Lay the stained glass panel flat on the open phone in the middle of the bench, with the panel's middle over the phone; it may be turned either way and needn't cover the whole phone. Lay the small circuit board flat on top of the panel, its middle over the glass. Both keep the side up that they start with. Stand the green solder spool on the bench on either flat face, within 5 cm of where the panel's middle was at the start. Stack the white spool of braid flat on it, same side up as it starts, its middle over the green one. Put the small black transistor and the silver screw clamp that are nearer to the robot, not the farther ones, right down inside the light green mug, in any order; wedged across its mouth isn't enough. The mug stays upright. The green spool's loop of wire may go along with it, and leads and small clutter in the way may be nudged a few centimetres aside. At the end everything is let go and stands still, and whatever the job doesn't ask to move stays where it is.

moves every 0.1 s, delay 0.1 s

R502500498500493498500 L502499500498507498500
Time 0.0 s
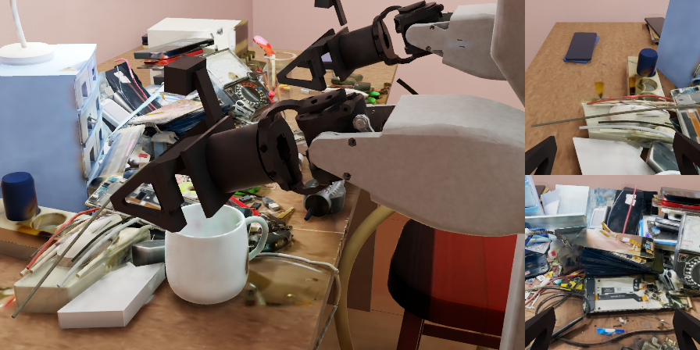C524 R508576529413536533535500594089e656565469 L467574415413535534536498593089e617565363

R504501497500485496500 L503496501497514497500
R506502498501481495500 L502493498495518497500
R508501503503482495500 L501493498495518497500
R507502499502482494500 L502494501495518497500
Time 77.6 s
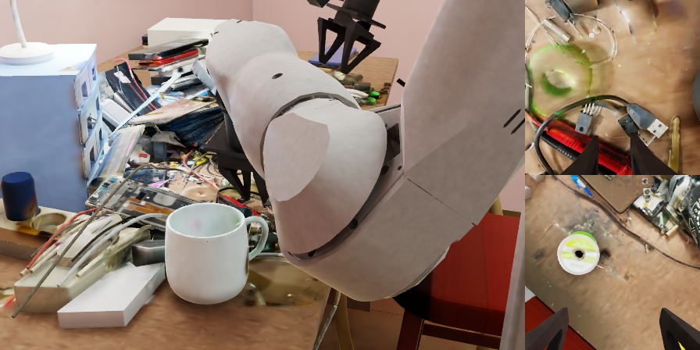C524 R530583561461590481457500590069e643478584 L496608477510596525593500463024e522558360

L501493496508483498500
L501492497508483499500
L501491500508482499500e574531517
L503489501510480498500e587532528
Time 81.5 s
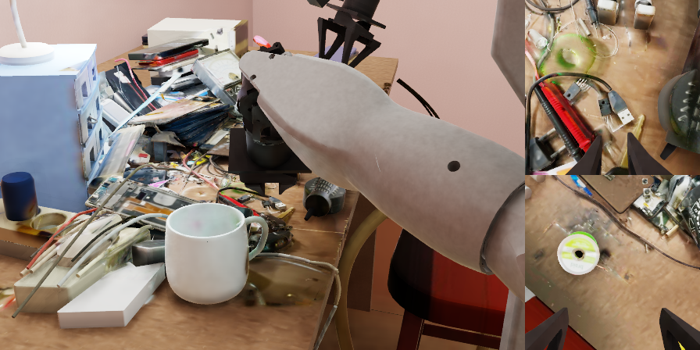C524 R530583561461590481457500590069e643478584 L501602471503582557600498497019e573574362

L502495495506500501500e528502510
L506497500505499500500
L506497504503500500500
L499497501
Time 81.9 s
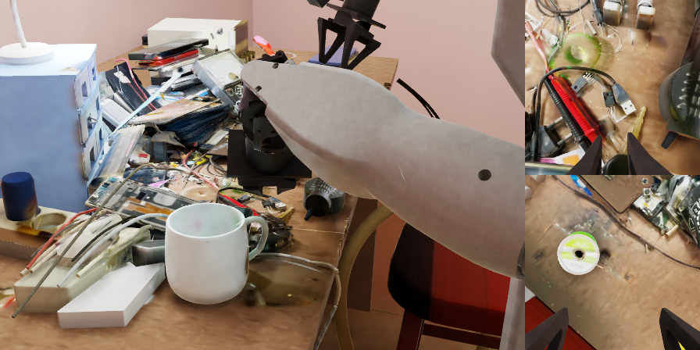C524 R530583561461590481457500590069e643478584 L502601469502579562600499498019e581574364

L496497501
L495496501
L495496501
L495496501
L495497501
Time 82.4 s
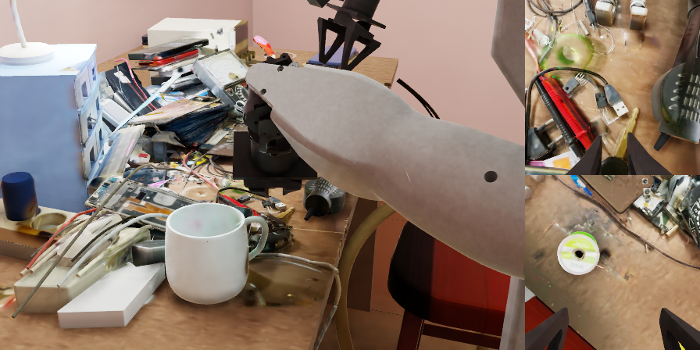C524 R530583561461590481457500590069e643478584 L503601469503578562600498498019e582574364

L496498500
L498499500
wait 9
L500499500499506500500
L500499500498512500500
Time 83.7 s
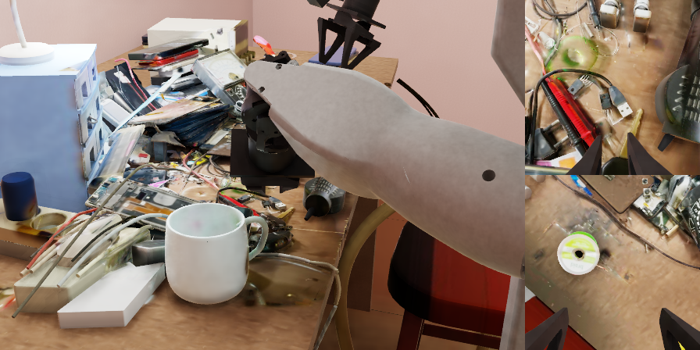C524 R530583561461590481457500590069e643478584 L502600469502578562600500497019e580574364

L496499499497515501500
L495501498497514501500
L497501500497514501500e472498498
L499500500497515501500
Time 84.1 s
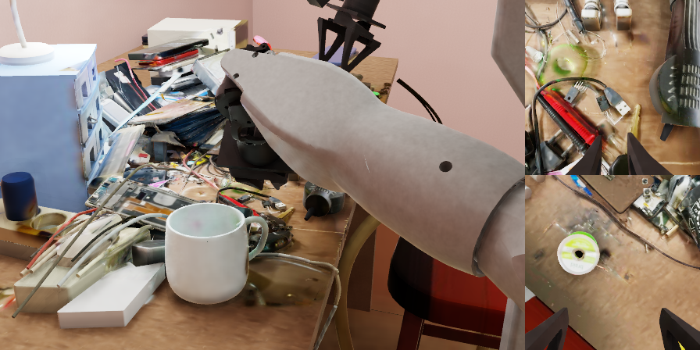C524 R530583561461590481457500590069e643478584 L501599469513580559597500477019e569573362

L498501500497515501500
L497500499497514501500
L496501498498508500500
L497501499e489497496
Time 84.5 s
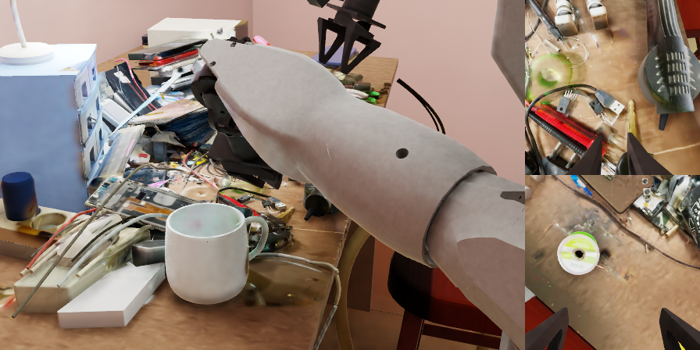C524 R530583561461590481457500590069e643478584 L501599470523582552591501459019e560572361

Le495498496
L503503499
L501503499
L502502499
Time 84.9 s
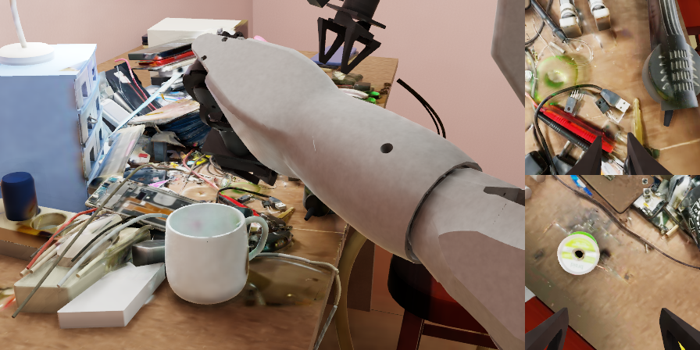C524 R530583561461590481457500590069e643478584 L500598470524582552590501457019e556571360

L502502499
L502502499
L501502499
L502502499
L501502500
L501502500
L502502500
L502501500
L502501500
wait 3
Le490496490
Le479491481
L498501496e472488475
L491499495e469486476
L490498495e469484478
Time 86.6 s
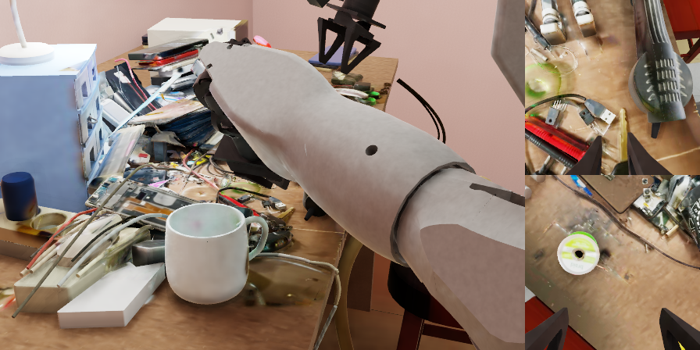C524 R530583561461590481457500590069e643478584 L503600471526581552590499456019e550569354

L494499496e470483479
L495499497e470483481
L495499497e470481482
L493498497e469480483
